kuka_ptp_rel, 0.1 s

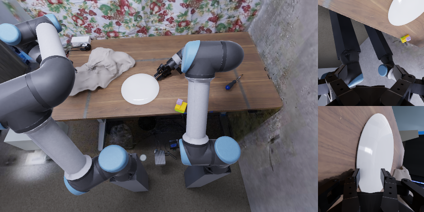R joints -185 -49 90 -91 -40 133, 572 25 40, -35 79 -50, -20 46 87, 38. L joints -154 -66 72 -48 -114 5, 401 481 283, -44 -66 -61, 61 -72 33, 84. Camera -188 48 968, 50 -1 -87, -7 -100 -2

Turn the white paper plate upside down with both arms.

R: PTP_REL {A1 -0.27, A2 0.03, A3 -0.21, A4 0.17, A5 -0.24, A6 0.02}
R: GRIP(43.4)
L: PTP_REL {A1 0.28, A2 -0.81, A3 0.51, A4 -1.15, A5 0.51, A6 0.55}
L: GRIP(84.8)
